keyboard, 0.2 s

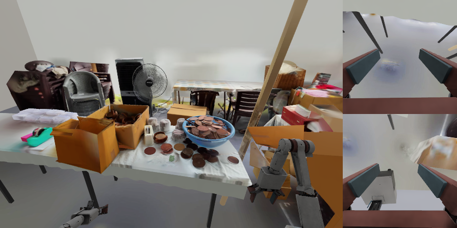R 410 641 444, 0 100 1, 100 0 -8, 78. L -401 827 543, 0 66 75, 100 -2 2, 78. Base. Head 0 24. Camera 745, 0 42 91, 100 0 0

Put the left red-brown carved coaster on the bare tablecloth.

B 9 2 0.8
